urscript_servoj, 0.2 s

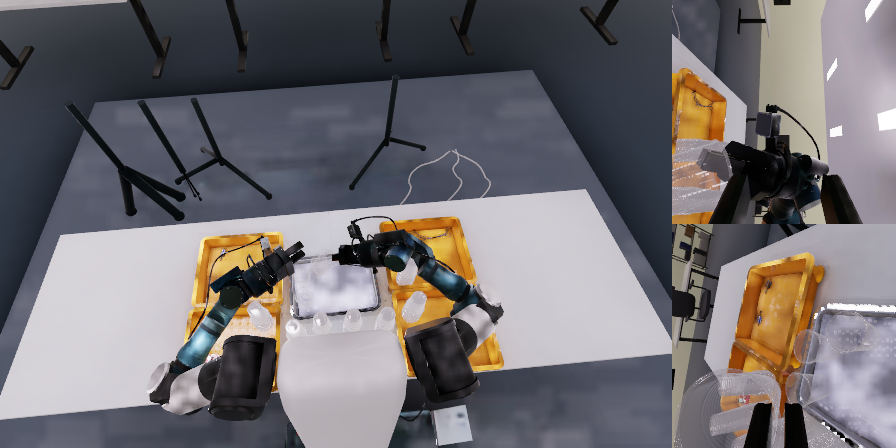R joints -45 -49 27 -115 -74 52 -48, 375 -17 263, 26 78 -57, 21 -62 -76, 8. L joints -12 52 -6 -128 115 22 66, 363 100 363, 56 -83 0, 0 0 100, 48. Camera -145 6 1334, 52 -2 -85, -9 -100 -2
servoj([-0.7936, -0.8476, 0.4643, -2.0111, -1.2926, 0.9077, -0.8375]) # right
rq_move(213) # right
servoj([-0.2127, 0.9114, -0.0995, -2.2304, 2.0009, 0.3814, 1.1453]) # left
rq_move(3) # left

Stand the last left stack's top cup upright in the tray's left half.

servoj([-0.8658, -0.8394, 0.5340, -2.0495, -1.1254, 0.9913, -0.7240]) # right
rq_move(226) # right
rq_move(0) # left
